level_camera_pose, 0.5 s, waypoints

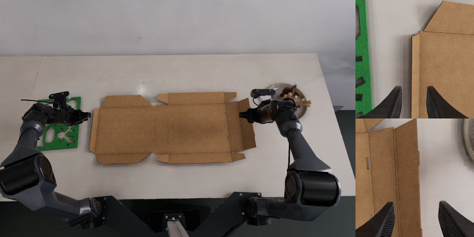R 314 835 340, 0 96 28, 100 1 -1, 47. L -394 857 344, 21 92 32, 97 -23 2, 26. Camera 956, 0 93 37, 100 0 0
R578709335500596528600501499047 L401714336521592532597477502026

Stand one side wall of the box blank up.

R577720336500597525600500501046 L404725337525596512597475503026
